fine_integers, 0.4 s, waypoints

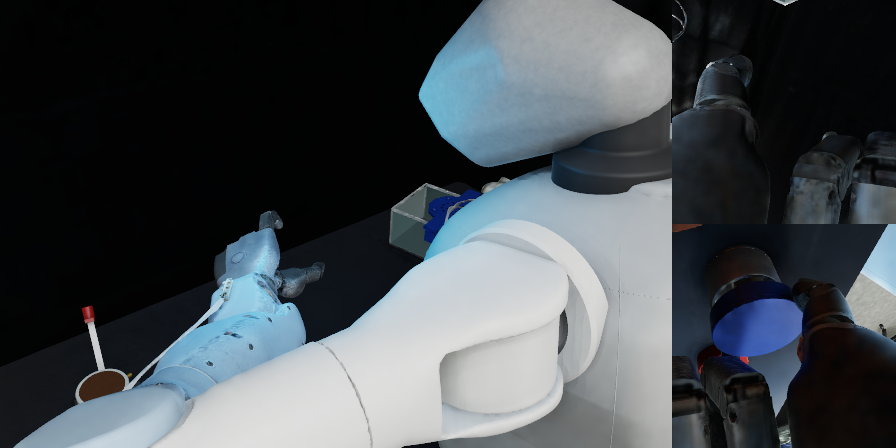R 236 14 57, -15 12 -98, -70 -72 2, 61, tips -61 -57 201, -59 -130 202, -27 -76 98, -7 -80 92, 11 -87 83. L 393 108 266, 32 -75 -58, 92 11 37, 78, tips -59 53 199, -60 145 199, -22 76 100, -3 78 94, 16 85 83. Camera -194 547 797, 63 -56 -55, -66 -75 0
23568,1398,5745,-28450,11607,2850,6134,-6063,-5714,20065,-5946,-13020,20152,-2726,-7554,9806,-713,-7991,9236,1066,-8724,8322,39331,10803,26632,16153,15106,-3956,7842,-5914,5256,19940,-6033,14457,19949,-2209,7579,9966,-267,7769,9438,1573,8466,8326

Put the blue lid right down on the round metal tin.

23721,1266,5749,-28489,11430,2391,4522,-6061,-5712,20065,-5946,-13022,20153,-2724,-7552,9808,-713,-7991,9237,1064,-8728,8320,39327,10806,26610,16154,15129,-3957,8056,-5912,5260,19941,-6026,14440,19952,-2207,7577,9969,-269,7771,9436,1571,8469,8324
